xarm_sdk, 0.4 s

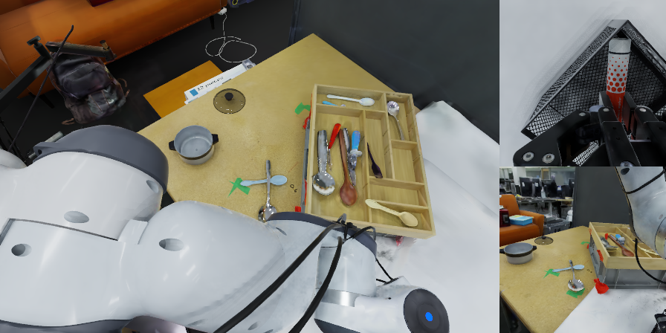R 566 -393 28, 0 1 -100, -71 70 0, 16. Camera 348 -286 791, 20 42 -88, 90 -43 0
arm.set_servo_cartesian([565.5, -392.8, 28.0, 179.8, 0.4, -134.4])
arm.set_gripper_position(155)

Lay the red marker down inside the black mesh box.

arm.set_servo_cartesian([569.4, -397.2, 21.5, 179.9, 0.2, -134.1])
arm.set_gripper_position(1)
